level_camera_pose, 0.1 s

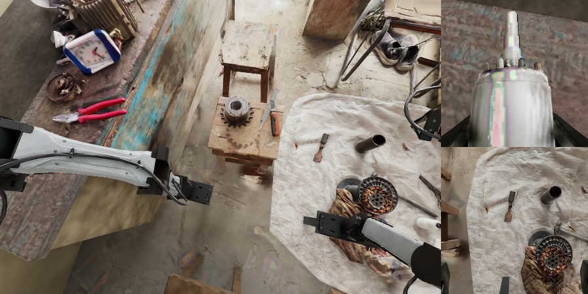R 483 476 184, 13 87 47, 97 -2 -23, 98. L -507 366 82, -72 69 0, 4 4 100, 54. Camera 786, -10 95 31, 99 11 0
R621619296513587547597498477098 L373592271428569500504504600054

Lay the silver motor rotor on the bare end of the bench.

L363593274422561508508497600013
